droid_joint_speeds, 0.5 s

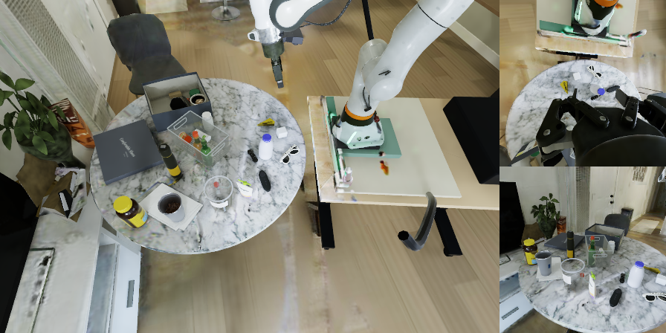R joints -1 -23 -10 -145 2 106 -13, 327 -41 344, -29 13 -95, -4 99 15, 88. Camera 397 767 967, 3 -54 -84, -100 -6 0

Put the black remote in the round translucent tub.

[0.41, 0.53, 0.42, 0.12, -0.34, 0.16, -0.28, 0.14]
